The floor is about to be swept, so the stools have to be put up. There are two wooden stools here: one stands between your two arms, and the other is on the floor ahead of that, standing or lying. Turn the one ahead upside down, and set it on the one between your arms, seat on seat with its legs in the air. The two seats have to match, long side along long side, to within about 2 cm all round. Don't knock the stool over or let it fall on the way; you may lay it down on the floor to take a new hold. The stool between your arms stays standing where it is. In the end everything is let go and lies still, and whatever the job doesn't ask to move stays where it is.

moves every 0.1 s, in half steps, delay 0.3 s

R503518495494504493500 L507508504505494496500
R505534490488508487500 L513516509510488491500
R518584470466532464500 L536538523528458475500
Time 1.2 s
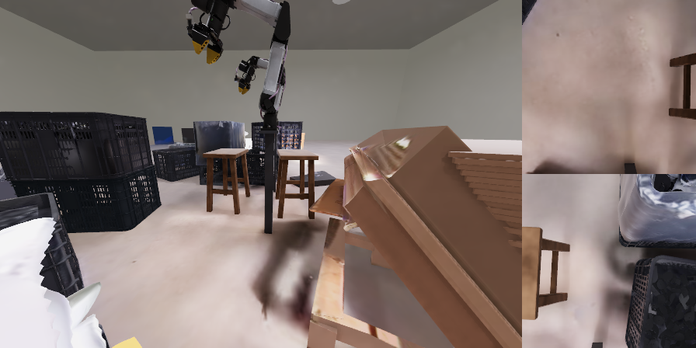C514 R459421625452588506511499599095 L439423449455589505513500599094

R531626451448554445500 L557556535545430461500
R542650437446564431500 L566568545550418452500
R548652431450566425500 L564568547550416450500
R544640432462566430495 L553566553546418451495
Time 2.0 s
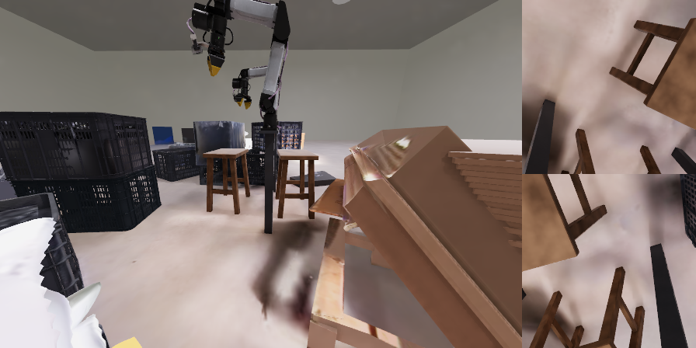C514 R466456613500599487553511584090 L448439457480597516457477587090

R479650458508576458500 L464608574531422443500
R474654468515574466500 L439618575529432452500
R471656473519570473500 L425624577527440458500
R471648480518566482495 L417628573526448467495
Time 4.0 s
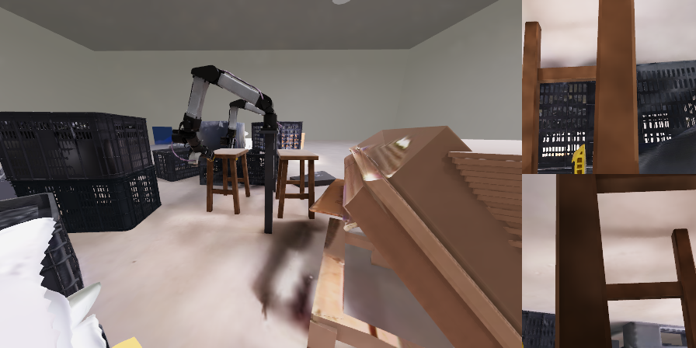C514 R431559590487579440598502481082 L414542500506573568401495514082

R502514460480494502494 L515526529512502492500
R515508473486496496500 L515514516508500491500
R517506480489498493500 L514508511507500489500
R517504487491498492500 L515506508505500490500
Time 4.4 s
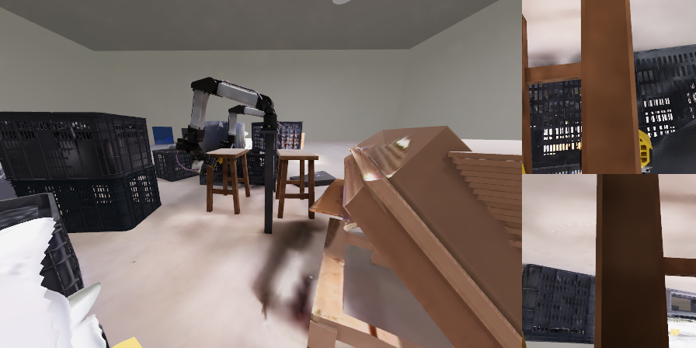C514 R426563584480568430598510481076 L414550507505569573402491516077

R517504487491498492500 L517506507505500488500
R517506488493498492500 L518506505505500488500
R519506488493498492500 L518506505505500488500
R519506488493500492500 L520506504505502488500
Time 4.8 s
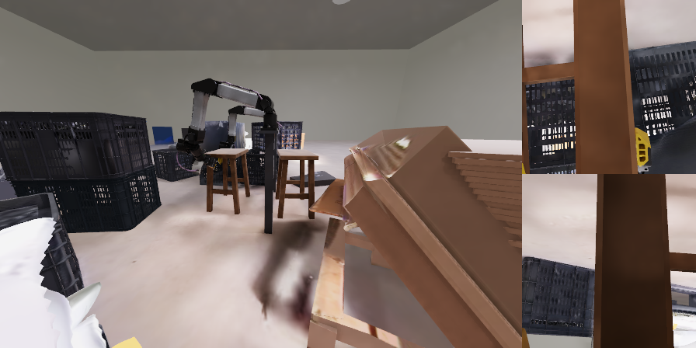C514 R426563583479568429598510481076 L413550508505568573402490516077

R516504491496500493500 L518506503503502489500
R511502495496500495500 L511502501502500493500
R508500498 L506500500
R506502500
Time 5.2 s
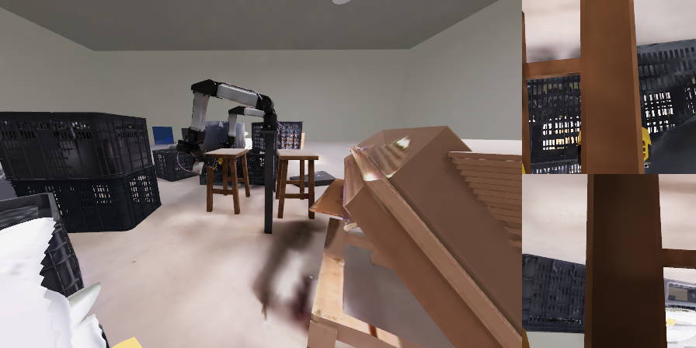C514 R427563582481566427598508482076 L415551508508566575401494516077

hold
hold
R502514499 L502508508
R499526496 L503516518
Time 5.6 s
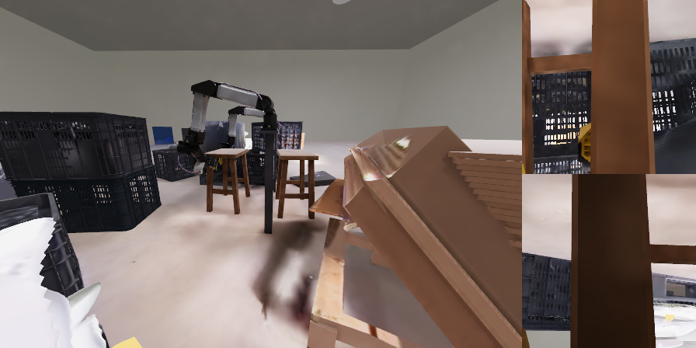C514 R428563582482566427598507482076 L416551509508566575401495516077

R496546493 L504532534
R486560488 L506546546
R481558487 L499548551
R478554488 L492542548
R479536494502500506500 L481528535498496507500
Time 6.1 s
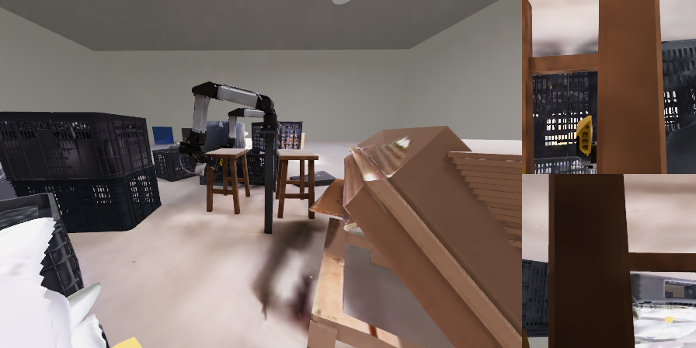C514 R429572580484566427598503481076 L419556514511566575401497517077

R476522497502500508500 L475518522498496509500
R479506500502500508500 L476510509498496507500
R479500500502500506500 L478508503496496507500
R482498501502500506480 L481506499496496507479
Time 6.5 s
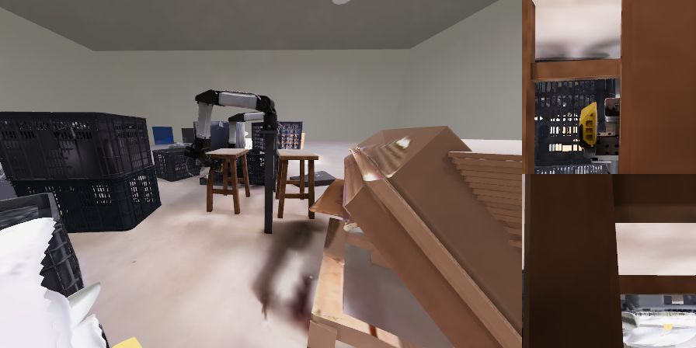C514 R429579579484566426598503482076 L420560520512565575402498518077

R484498501502500506480 L484506496496498507479
R490498501503500503490 L484506496496498507489
R490498501 L486508496495498506500
R490498501 L487506498495498506500
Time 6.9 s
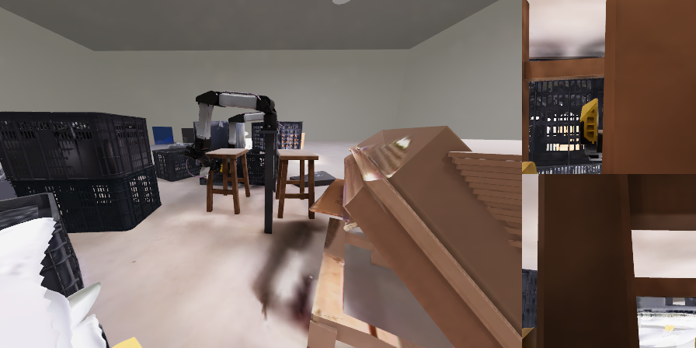C514 R428579579483566426598504482057 L419560521511565575402497517057

R490498503 L489504497
R490498503503502503460 L493502498499498502460
R490500503503502503460 L498502499501500502460
R501500502502500499462 L502502499500500500462
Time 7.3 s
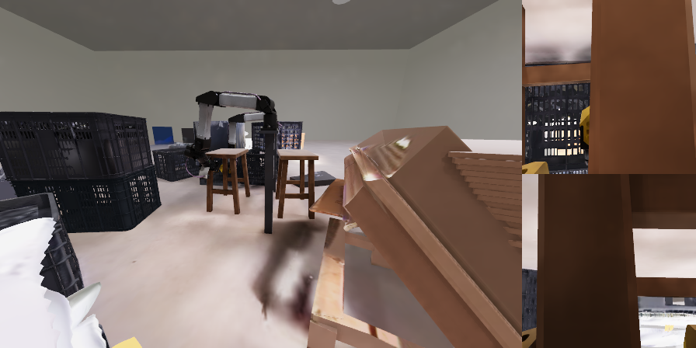C514 R427579578483566427598505482047 L418561520509566574402495517047

R506500500501500498469 L508502498501500496469
R506500500501500498469 L508502498501500496469
R506502500501500498469 L508502500501500496469
R506502500 L508502500
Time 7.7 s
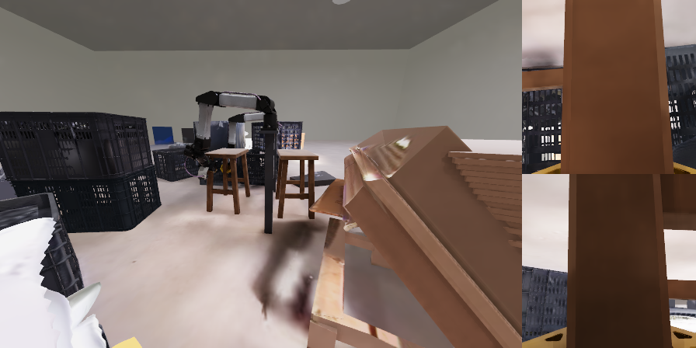C514 R426579579481566427598507482032 L416561520508567574402493516032

R506500500 L508502498
R506502500 L508502498
R506502500 L508502498
R506502500 L508502498
R504502501 L508502498
R504502501 L508502498
R504502501 L508502498
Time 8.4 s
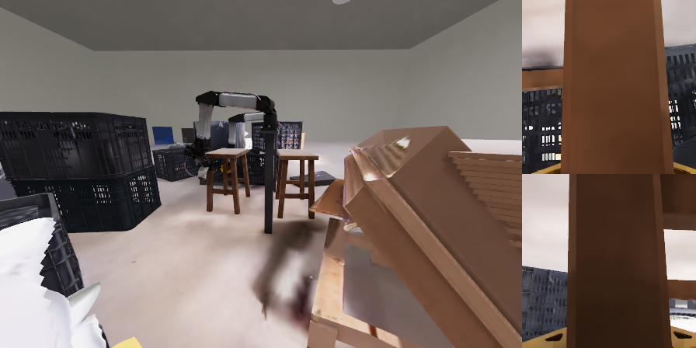C514 R426579579481566427598507481032 L417561521508566574402493517032

R504502501 L508502498
R504500501 L508502498
R504500501 L508502498
R504500501 L508502498
L508502498
L506502498
L506502498
L506502498
R502494499 L506496498
R502490499 L504490499
R500472500499500496490 L504474499498500494490
R494454502496500495490 L503456497498500492490
R490436501494500495490 L499436498495498491490
R482418503492500494490 L488414502495498491490
R470396503491500497490 L476388505494498493490
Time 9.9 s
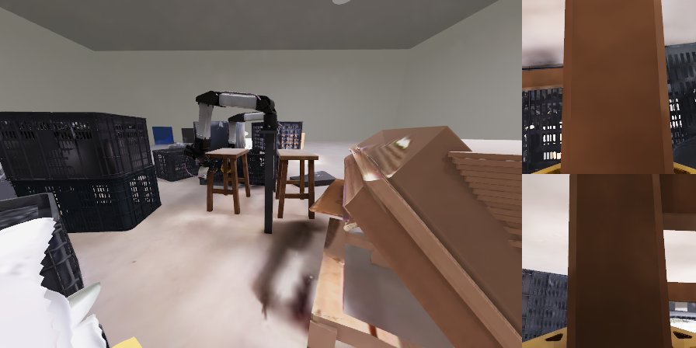C514 R428578579482568429598507482032 L418561520509566575402494517032

R455380503487502500490 L461364510494498495490
R437354506488502510490 L447334512495500506490
R427334507488504516490 L441314512495500512490
R428312503487502519490 L443292507496500516490
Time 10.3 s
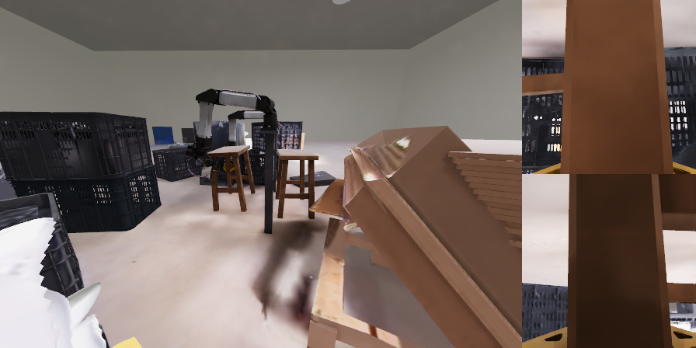C514 R434571578491571430599496484032 L423556519515566574401505516032

R434302497486502517490 L452282502498498515490
R445302485487500521490 L466282491499496517490
R459308475488500522490 L481286485500494521490
R493370464486498523490 L516350476502494520490
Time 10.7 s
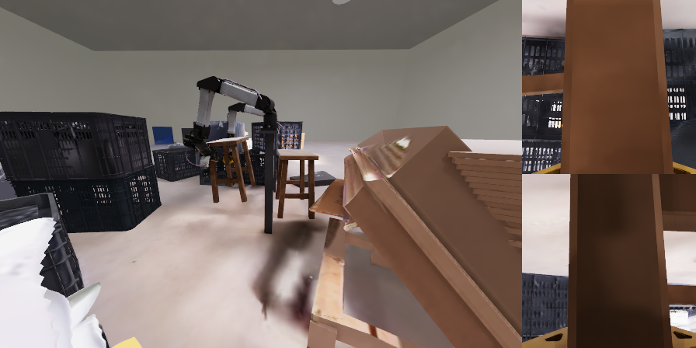C514 R431554578490571430599497484032 L421538519514566574401503516032

R521430460486498523490 L542410473504492520490
R544494460485500519490 L561474473503492518490
R554528463484500517490 L566508478505494515490
R541546469485500519490 L552524486503494518490
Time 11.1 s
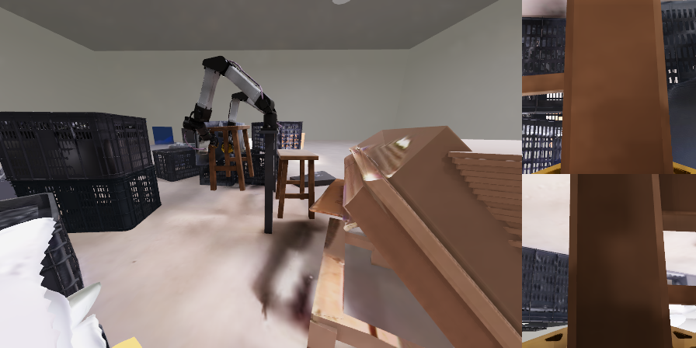C514 R435536574489571430599502486032 L427520515509566574401498514032

R527560473484502522490 L538538493503496522490
R518566482485502519490 L525548499504498520490
R517566487488502514490 L521552500504498513490
R505550490489504512490 L509538502503500511490
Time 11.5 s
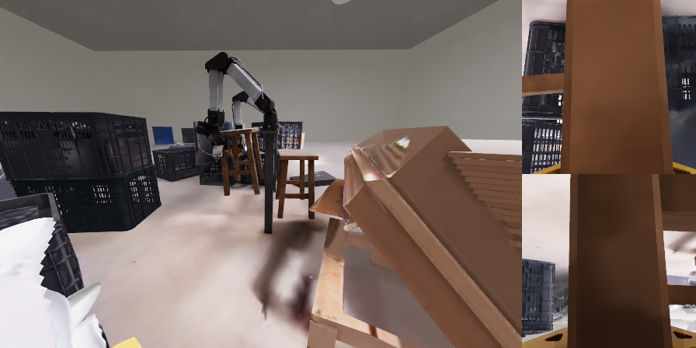C514 R455548568493570429599498489032 L447532509510567574401502511032

R496536493488504510490 L502524501503500510490
R486518496488504510490 L493506504502500508490
R484510496488502508490 L489496505502500506490
R484500496487502506490 L487488506
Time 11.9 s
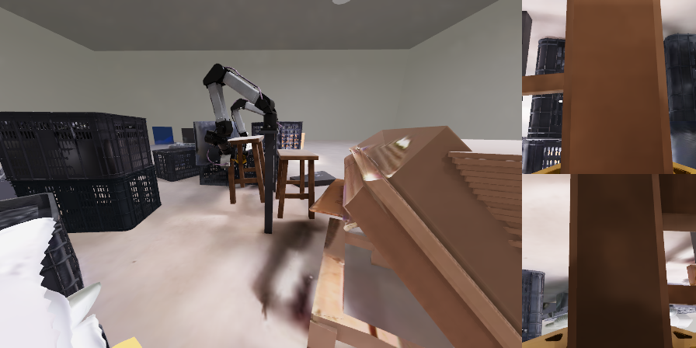C514 R461559566493570429599498489032 L454543507509567574401502511032

R487496498489502505490 L487484506
R489492497489504505490 L487482506
R489492497489504503490 L487480506
R489492497489504503490 L487480506
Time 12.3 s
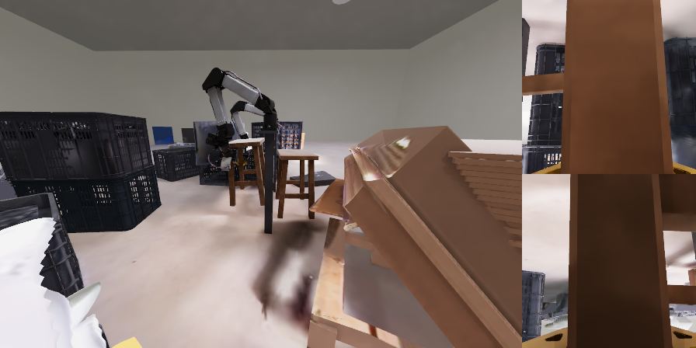C514 R460561566493570429599500489032 L454544507508567574401501510032

R489492497489504503490 L487482506
R489492497489502503490 L489482505
R489492499489502503490 L489482505
R489490499489502503490 L492482507
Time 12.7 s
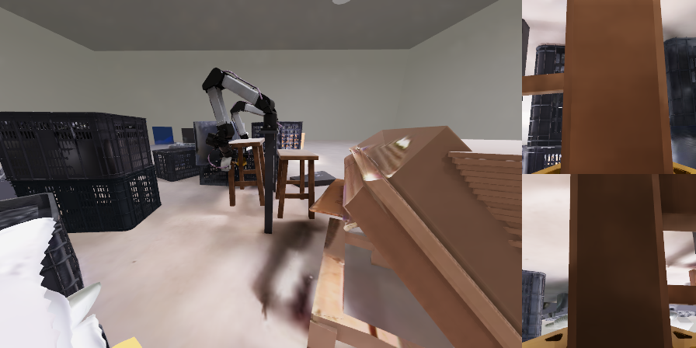C514 R460561566492570429599500489032 L454544507508567574401500511032

R489490499490502503490 L492480507
R489490499490502503490 L489480505
R489490499490502503490 L490480507
R489490499490502503490 L490480507
R489498499490502503490 L489488505
R489504499490502503490 L489496505
R481526499490502509490 L483516507500500506490
R475544501493502512490 L480534508501502510490
R476556503493504512490 L485550507501502510490
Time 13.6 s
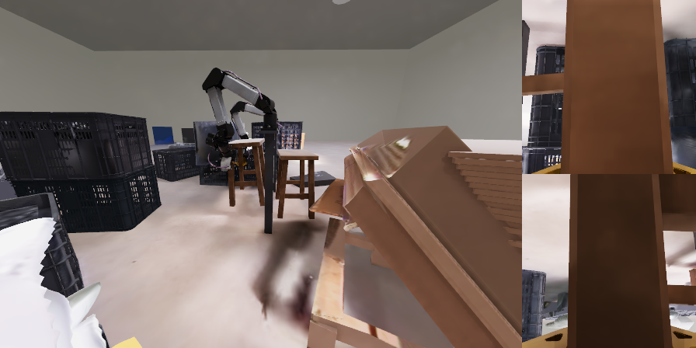C514 R460562566492569428599500489032 L453544507508568573401500511032

R476556505496504514490 L486554508503502510490
R478548504497502511490 L484546509503500511490
R483540505497502509490 L485540507505500509490
R485532505496502507490 L485532507504500507490
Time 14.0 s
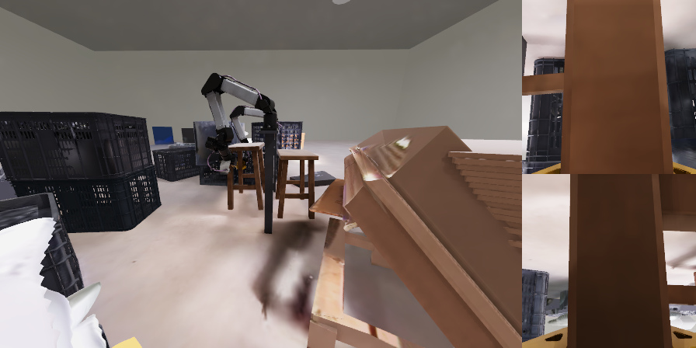C514 R459572566489568427599503488032 L452553507507569572401497512032

R487528504498502507490 L488526508504500505490
R489518503497500505490 L490516507504500505490
R489512503497500505490 L491510505
R490504503 L491504505
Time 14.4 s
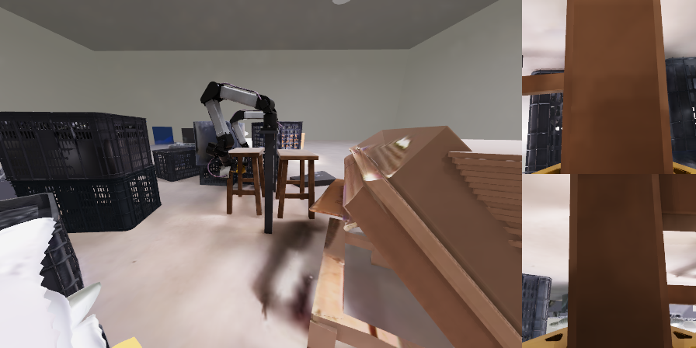C514 R458578566488568427599505488032 L451560508506569572401496512032

R490502503 L491502505
R490502503 L492502507
R490502503 L493502506
R490502503 L493502504
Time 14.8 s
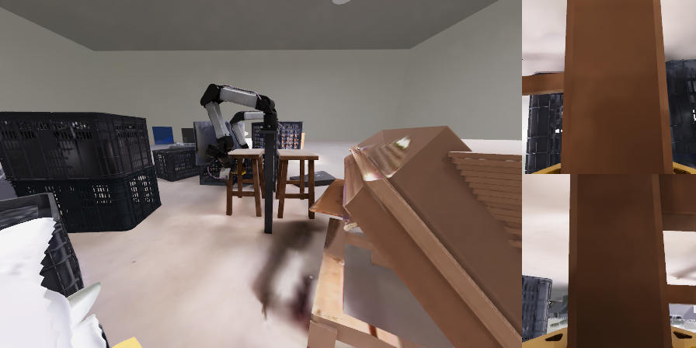C514 R458579566488567427599504488032 L451560508506569572401496512032

R490502503 L495502504
R495502504 L497502505
R495502504 L497500505
R495502504 L495500506
R493502504 L495498506
R493502504 L495498506
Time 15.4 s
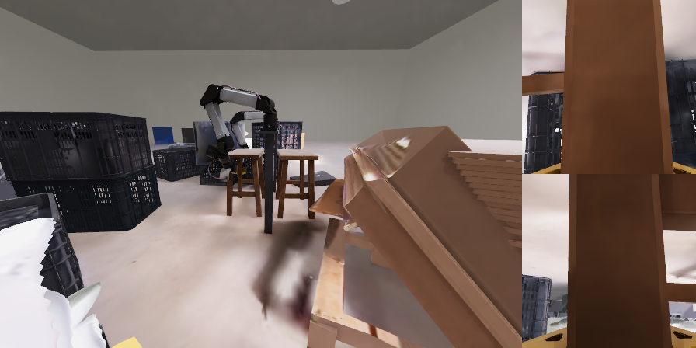C514 R458579566488567427599504488032 L451561507506569572401496511032

R491502505 L493498504
R491502505 L493498504
R494502502499502504516 L495498504501500502516
R498500501499500502516 L498498501500500500516
R496500501499500502540 L498500501500500500540
R495500497499500504530 L492502500498502507530
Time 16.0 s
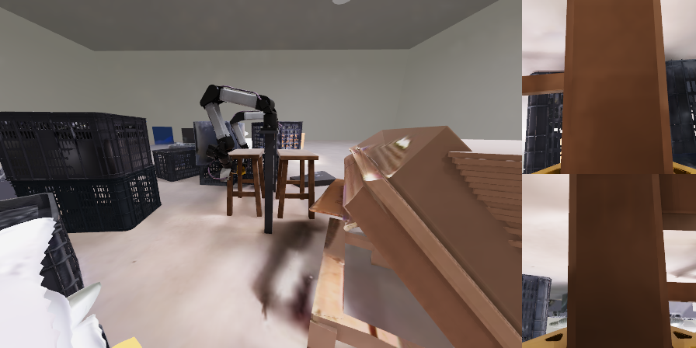C514 R458579566488567427599504488039 L452561507506568573401498511039

R490498495498498507516 L491506497494502508517
R490498495498498509500 L492506494494502508500
R488498493498498509500 L492508494492502509500
R488498493498498509500 L490508495493502511500
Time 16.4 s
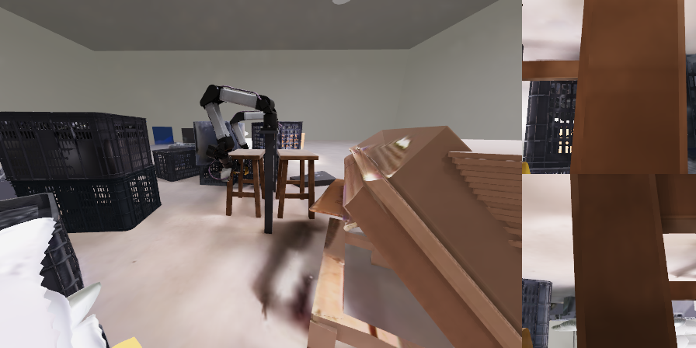C514 R459579567490568427599501487075 L452560508508566575401500510075

R488498493498498509500 L490508495495502510500
R491496497498494507500 L494504493496506507500
R495496497497488505500 L496502493497512503500
R525492501494466495500 L525496484500532494500
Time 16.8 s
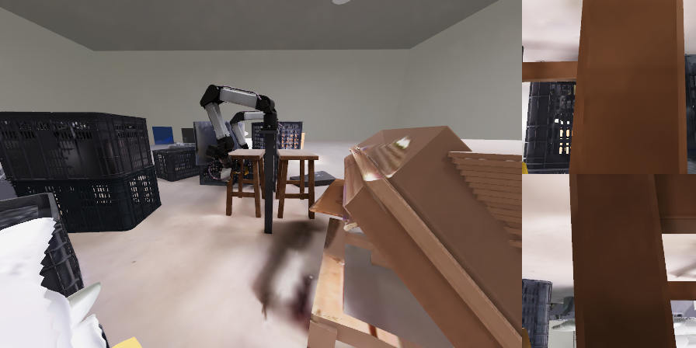C514 R458579567489567427599502487075 L452560508507567574401499511075

R555488502492446486500 L552492478501552483500
R556484506491440484500 L554484478504560480500
R552476507491438484500 L550472479508558479500
R548472506491438484500 L548468479510558478500
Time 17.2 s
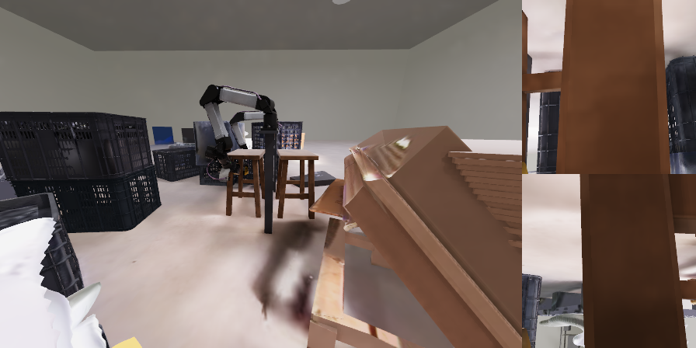C514 R459579566497566425600503499075 L452562507515568571403497523075

R552472505490438482500 L550468479511556474500
R556478504490438480500 L552474480510558472500
R566484503491436476500 L561482480508558470500
R564490504495442476500 L565488479504552472500
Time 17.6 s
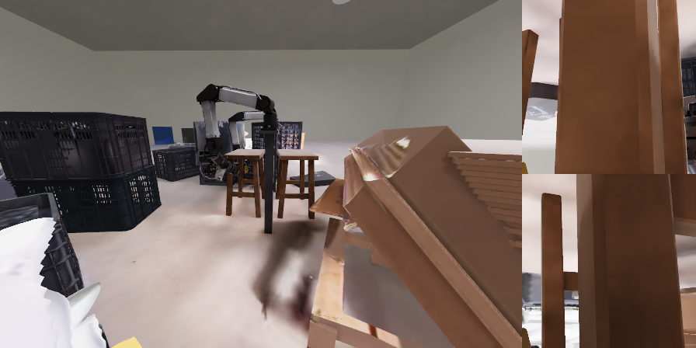C514 R458578567519563425596504527075 L452560506536566566414496551075

R557490502498446480500 L561490480500548473500
R546490501499458484500 L550494485499534477500
R534494500503470489500 L536496489497522482500
R530492503503482489500 L534492488495512485500
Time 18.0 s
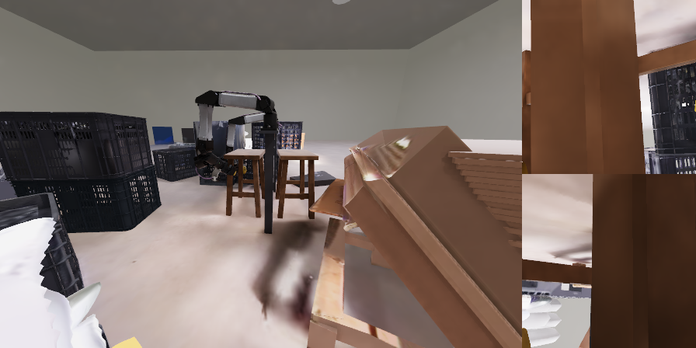C514 R459579566540559430585504553075 L452561507555561556431495572075

R529490506505488488500 L531492486495506485500
R527490506505492488500 L528492488493504485500
R525492505505492488500 L526494488493502485500
R523492506505492490500 L524494489493502485500
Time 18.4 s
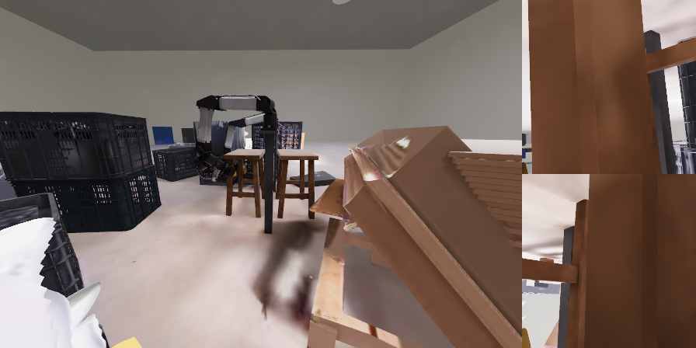C514 R460579565545559433581504559075 L454561507560560553436495577075

R522492504503494491500 L524494489493502485500
R520492502503494491500 L522496489494502487500
R513494502502496493500 L517496493495500491500
R509496502 L510496497
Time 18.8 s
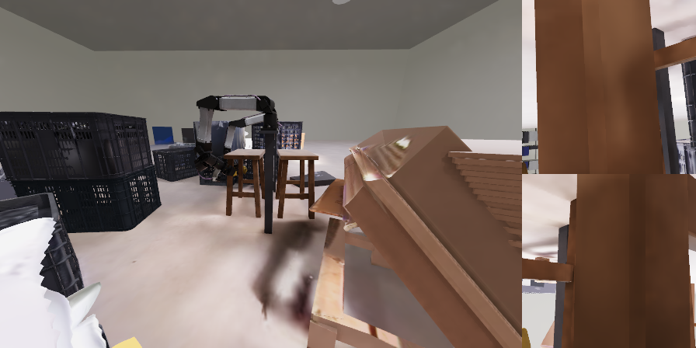C514 R461579566547558434580502560075 L455561506561559552437497577075

L504496499
hold
hold
hold
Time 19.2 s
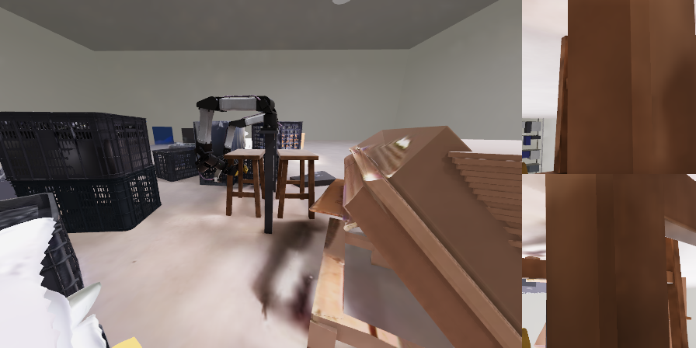C514 R463578566551557436579499561075 L457560505564558551437501578075

hold
L494498502
L492498502
L492498502
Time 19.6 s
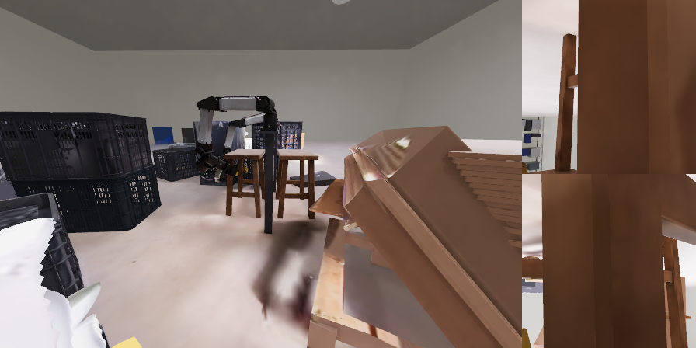C514 R463578566551557436579499562075 L458560505564557551437502578075

L492498502
L492498502
R500500500500504500481 L490498503501502502481
R501500498500506500481 L486498502501506502481
R501500498500506500460 L486498502501506502460
R495498497499506502460 L494500500502504499460
R504496505503502497460 L509502495501504498460
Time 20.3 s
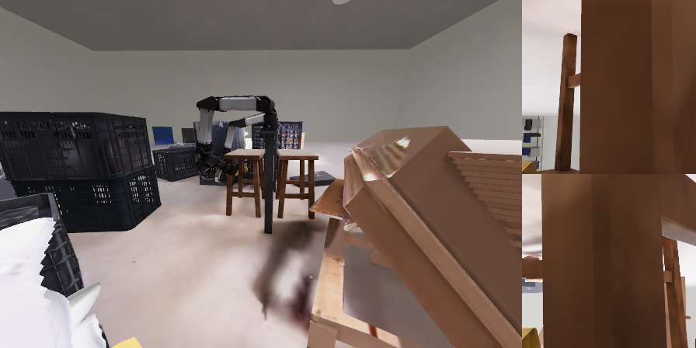C514 R464578566551557436579499561057 L457560505564558550437502578057

R507496508505502496460 L510502497501502498460
R504496507505500496460 L510502497501502498460
R504496505505500496460 L510502497501502498460
R506496505505500494490 L510502497
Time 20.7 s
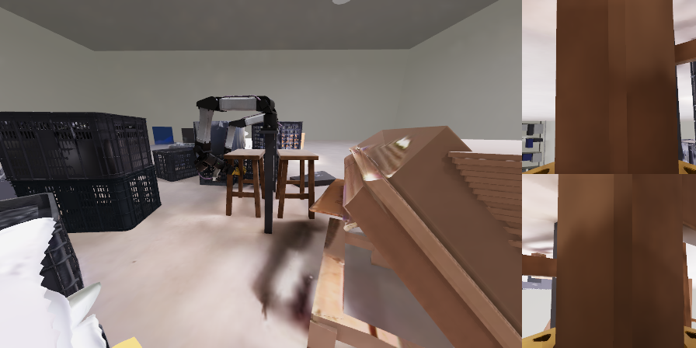C514 R463579565548557433580503560041 L455560506564559550438501578041

R506496505503500495490 L510502497
R503494503 L510502497
R505496503 L510502497
R505496503 L510502497
R503496503 L510502497
R505496503 L510502497
R505496503 L510502497
R503496503 L508502498
R502496501 L508502498
R505496503 L508502498
R505496503 L508502498
R502496501 L508502498
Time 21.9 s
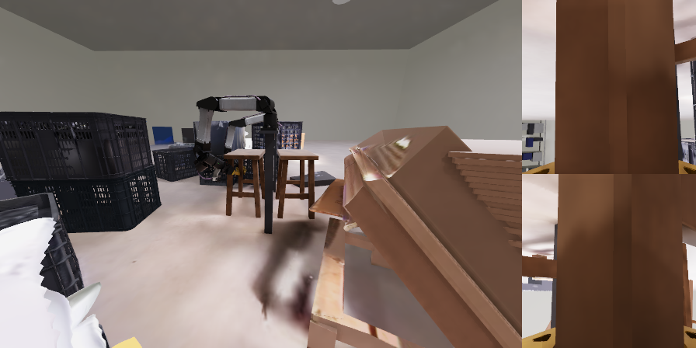C514 R463579565548558433580503560041 L455560506564558550438501578041

R504490501 L510496497499502496490
R507484502502500493490 L510490497
R511464501501500489490 L515468495499502490490
R516446499499498484490 L519448494495500483490
R518426499498498480490 L519426494492500480490
R516410497497498478490 L515406495489498476490
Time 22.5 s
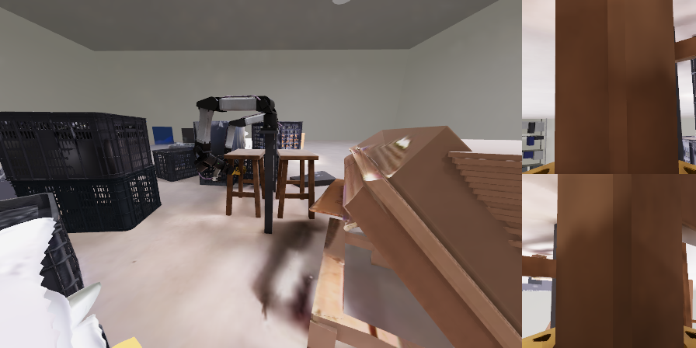C514 R464578565548557433580502559041 L455559506565557551439499579041

R513394496497498478490 L515382495485496471490
R512380492494500475490 L511358495480496468490
R499364484493504483490 L498328488477500471490
R485350477493508490490 L490306480474502476490
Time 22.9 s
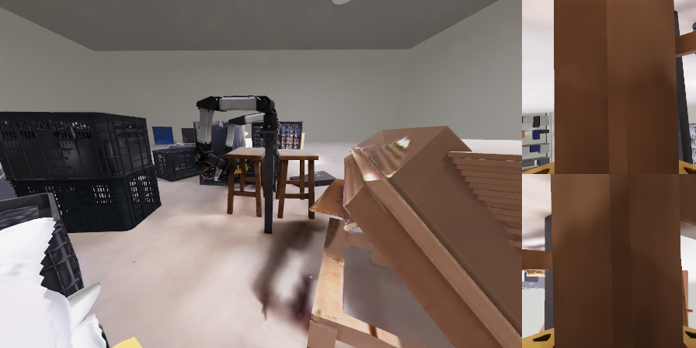C514 R467571566551557436579497561041 L459556506566554553440495580041

R461338466495514504490 L473292466476506489490
R442336453496518516490 L460286456475510501490
R424356441499520532490 L447306447478512517490
R415374434501522544490 L440328441481510529490
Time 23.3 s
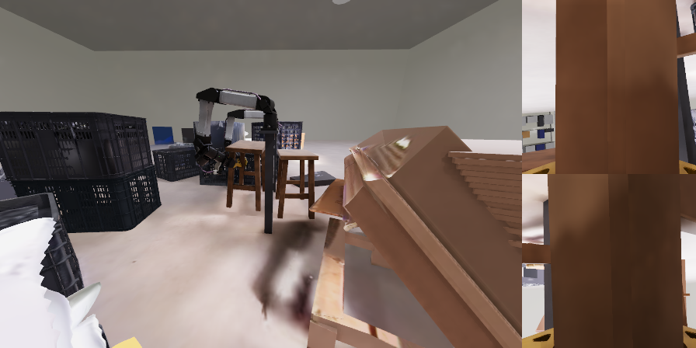C514 R465556566549558435580498560041 L456543506565555552442491581041

R415406434502522549490 L445364441486508536490
R418428437503520551490 L452394444491506538490
R422446442505520553490 L455420447494504542490
R419454447507522557490 L452434450499504544490
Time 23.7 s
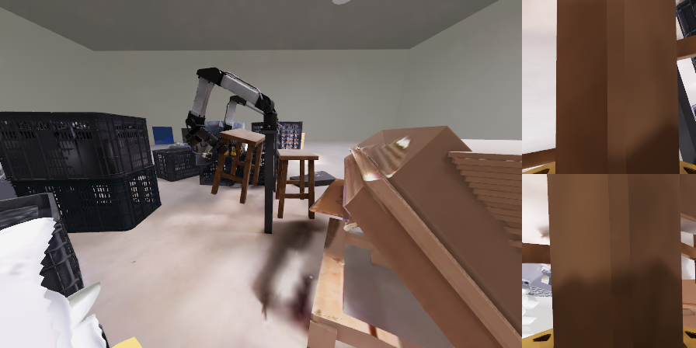C514 R454537561529571436583515554041 L444524500554568550453475584041

R416456450510522560490 L448444451502504549490
R410454450509524564490 L442448453506506555490
R407456449510524568490 L438454452510506560490
R405456449509526572490 L432460454511508564490
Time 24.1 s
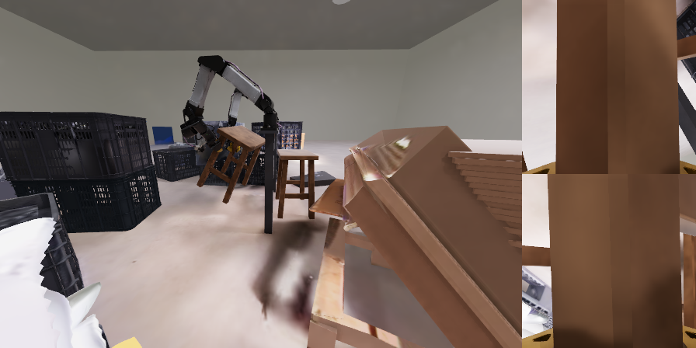C514 R449533555505582443580531552041 L439522494538575554466457584041

R408458450510528574490 L430468454514510567490
R410458450511528578490 L424472456517512570490
R412460449512530580490 L422480457518514574490
R414462451510532583490 L420486455521514577490
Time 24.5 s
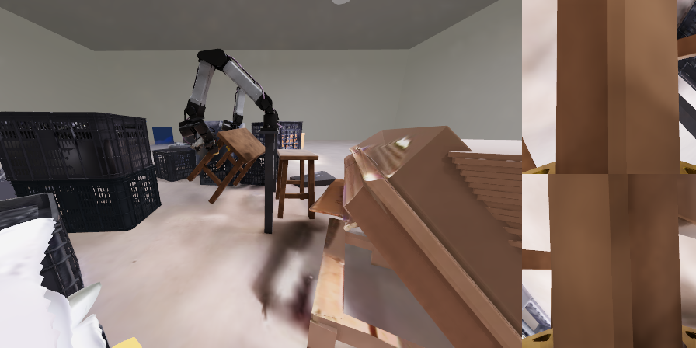C514 R447533549485586452574542552041 L436525488525577559480445581041

R424474450510532583490 L422500455522516579490
R437488450510532583490 L428514455524518580490
R454506451512534580490 L443532455526520578490
R467512453513534579490 L451536454528520579490
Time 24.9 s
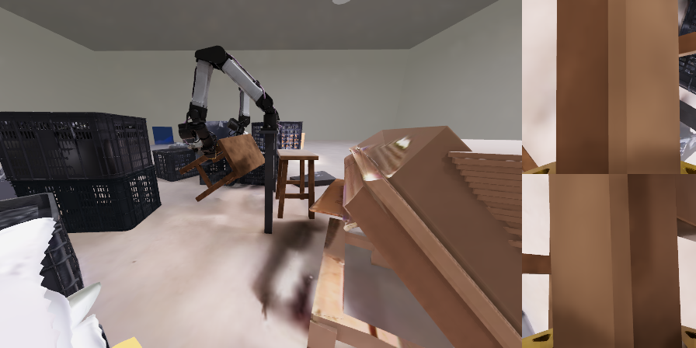C514 R447535541455583467562556555041 L434531479508574567504433574041

R478530446515532577490 L453548449527520577490
R485542442514530575490 L452554445530520579490
R484556440509526564490 L445560450528516571490
R487564441504522555490 L441562455527512563490
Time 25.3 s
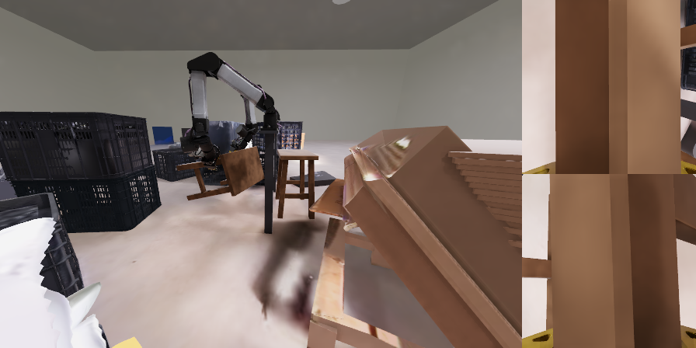C514 R453545534436574479552561559041 L438544472501568573520428567041

R479558446496518543490 L431552464524508551490
R474554449493514533490 L428544469521504542490
R470542457490508528490 L427528478517500535490
R468534462487506525490 L426520483516496531490
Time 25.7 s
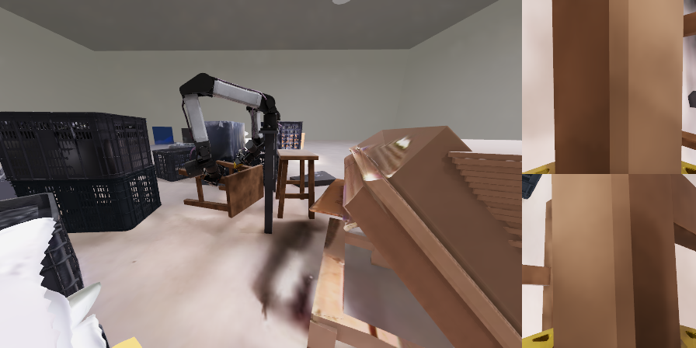C514 R458566525422562491544564563041 L441567464497562578537428559041

R465524469486504523490 L427508486515496529490
R464518471485504521490 L428504488514494527490
R469508472485502519490 L434496490514494525490
R473504473482502518490 L439490491512492526490
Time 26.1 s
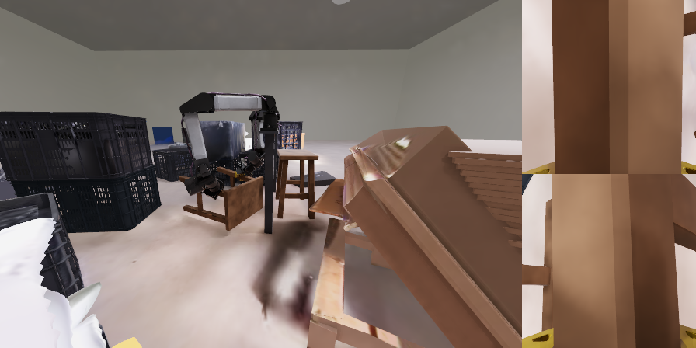C514 R459578523421561493544564563041 L440580462497561579540428557041

R478500475482502516490 L443486492511492524490
R482500474481502514490 L447488491511492522490
R486502475483500512490 L452492492510490520490
R492508473480498508490 L462502491509488516490
